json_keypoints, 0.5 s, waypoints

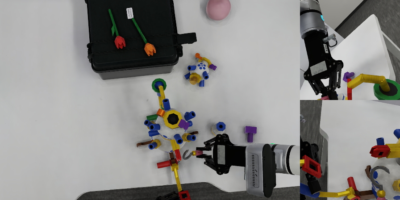R 272 -101 93, 19 72 -66, 97 -4 23, 12. L 163 -47 65, 48 -80 -36, -71 -10 -70, 29. Camera 160 27 977, 27 -1 -96, -5 -100 0
{"right": {"points": [248.7, -188.1, 172.3, 256.2, -100.7, 88.9, 287.1, -102.0, 96.3]}, "left": {"points": [106.1, 49.5, 108.5, 146.0, -49.0, 47.7, 180.6, -44.0, 81.7]}}

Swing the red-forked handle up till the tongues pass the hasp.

{"right": {"points": [248.8, -188.3, 172.2, 261.9, -101.0, 90.3, 281.4, -101.8, 95.0]}, "left": {"points": [110.3, 44.9, 106.9, 160.7, -52.1, 56.3, 174.9, -50.0, 70.3]}}
